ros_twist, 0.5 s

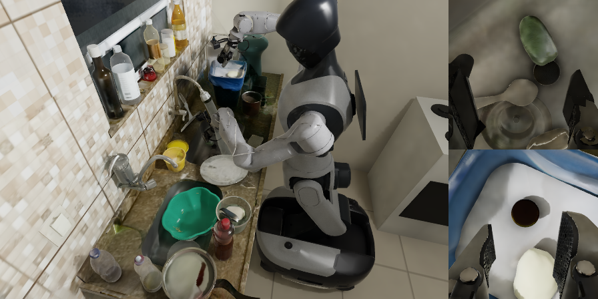R 496 -400 405, 39 27 -88, 57 -83 0, 44. L 494 -99 99, 41 -29 -86, -58 -81 0, 58. Camera 136 983 1129, 17 -69 -71, -97 -25 1

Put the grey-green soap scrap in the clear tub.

right_twist: {linear: {x: 0.000, y: 0.000, z: 0.000}, angular: {x: 0.00, y: 0.00, z: 0.00}}
right_gripper: {position: 0.044}
left_twist: {linear: {x: 0.010, y: -0.025, z: -0.019}, angular: {x: 0.01, y: 0.03, z: 0.00}}
left_gripper: {position: 0.059}
